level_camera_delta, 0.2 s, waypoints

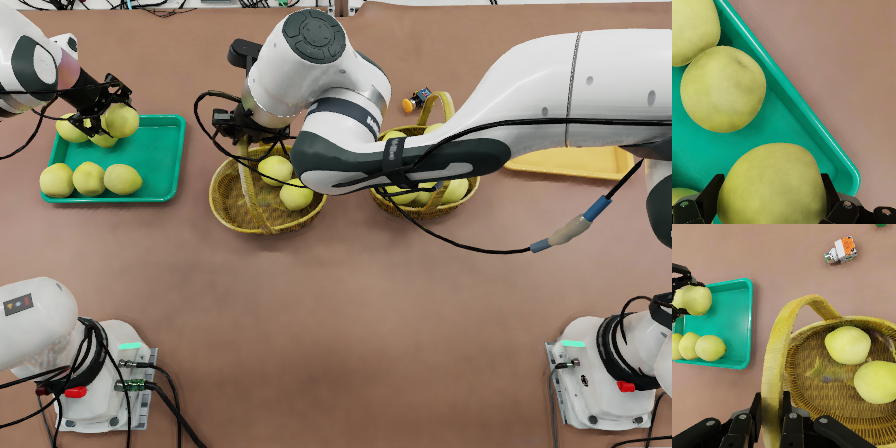R -181 660 415, -44 88 19, 90 44 6, 20. L -528 846 582, 18 98 5, 60 -16 78, 79. Camera 938, -1 94 35, 100 1 0

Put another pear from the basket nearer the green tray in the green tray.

R503506498499499498480 L493520512499503499460
